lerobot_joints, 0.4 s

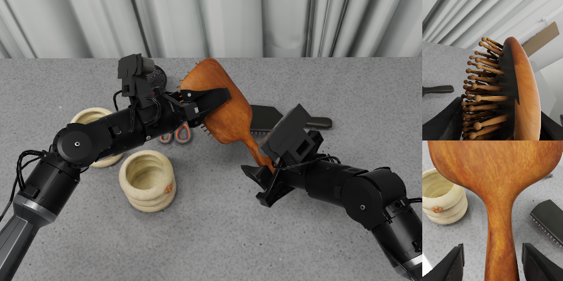R joints 24 77 -76 27 49 -38, 318 -79 212, 49 59 -64, 77 -63 0, 48. L joints -26 90 -90 -62 36 14, 383 4 299, 52 -82 -24, -46 -51 73, 44. Camera -1 -4 861, 48 1 -88, 0 -100 -1
{"right_j1.pos": 24.1, "right_j2.pos": 76.9, "right_j3.pos": -76.0, "right_j4.pos": 27.1, "right_j5.pos": 48.8, "right_j6.pos": -38.2, "right_grip.pos": 48, "left_j1.pos": -25.6, "left_j2.pos": 89.7, "left_j3.pos": -90.3, "left_j4.pos": -62.1, "left_j5.pos": 35.7, "left_j6.pos": 14.2, "left_grip.pos": 45}

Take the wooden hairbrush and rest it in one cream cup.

{"right_j1.pos": 24.0, "right_j2.pos": 77.1, "right_j3.pos": -76.3, "right_j4.pos": 27.3, "right_j5.pos": 48.9, "right_j6.pos": -38.4, "right_grip.pos": 55, "left_j1.pos": -25.6, "left_j2.pos": 89.5, "left_j3.pos": -89.8, "left_j4.pos": -62.4, "left_j5.pos": 36.1, "left_j6.pos": 14.5, "left_grip.pos": 0}
